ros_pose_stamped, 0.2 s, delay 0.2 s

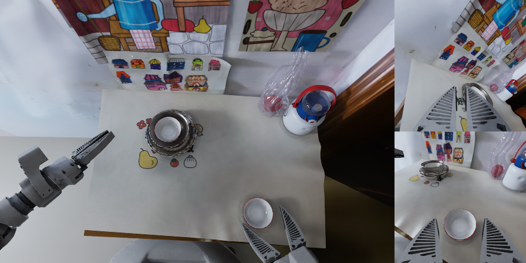R 403 -256 64, 69 33 -64, 43 -90 0, 103. L 610 196 99, 77 -58 -27, -31 -71 63, 20. Base. Camera 413 -87 769, 31 3 -95, 5 -100 -2
right_pose: {position: {x: 0.4034, y: -0.2565, z: 0.0639}, orientation: {x: -0.884, y: -0.198, z: -0.413, w: 0.092}}
right_gripper: {position: 0.1034}
left_pose: {position: {x: 0.6105, y: 0.1964, z: 0.0988}, orientation: {x: 0.796, y: 0.027, z: 0.469, w: 0.381}}
left_gripper: {position: 0.0201}
base: {forward: 0.0000, left: 0.0000, turn_left: 0.000}

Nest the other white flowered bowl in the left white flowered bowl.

right_pose: {position: {x: 0.4074, y: -0.2526, z: 0.0458}, orientation: {x: -0.885, y: -0.196, z: -0.412, w: 0.098}}
right_gripper: {position: 0.1041}
left_pose: {position: {x: 0.6105, y: 0.1963, z: 0.0988}, orientation: {x: 0.796, y: 0.026, z: 0.470, w: 0.381}}
left_gripper: {position: 0.0213}
base: {forward: -0.0001, left: 0.0000, turn_left: 0.000}
